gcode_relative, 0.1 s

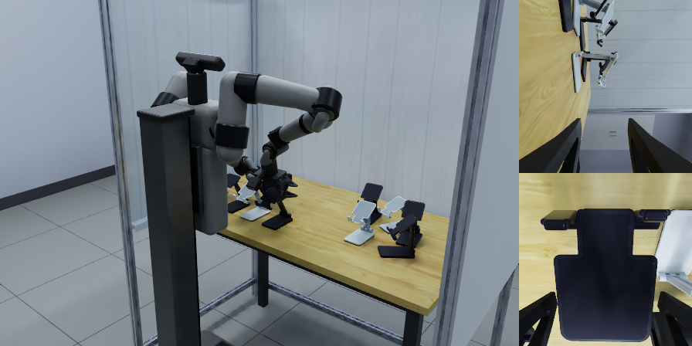R 269 -69 121, 20 -1 -98, -1 100 -2, 83. L 416 -55 86, 10 -99 0, 0 0 100, 38. Camera -1053 -1133 821, 71 61 -34, 65 -76 0

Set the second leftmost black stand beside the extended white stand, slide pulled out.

T1 G91 G1 X0.1 Y0.2 Z6.1 A0.0 B0.0 C0.0 S84.7
T2 G91 G1 X0.0 Y0.0 Z0.0 A0.0 B0.0 C0.0 S38.5
